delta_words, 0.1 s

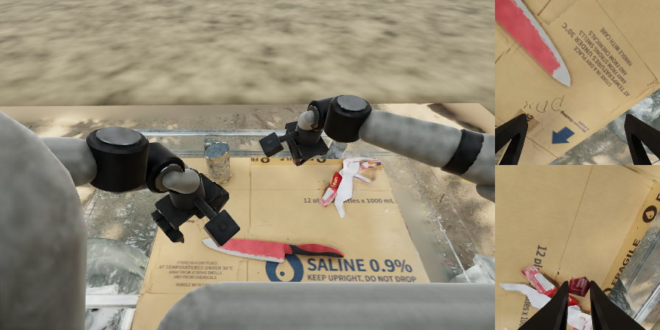R 127 446 450, -5 98 17, -31 -17 93, 18. L -103 436 257, 2 100 0, -70 1 -71, 81. Base. Camera 586, -1 72 69, 100 1 0

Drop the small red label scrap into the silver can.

R left 48 up 6 away 17 tipaway 2 ccw 3 close 18 L left 41 up 9 near 4 cw 4 open 7 B500500500
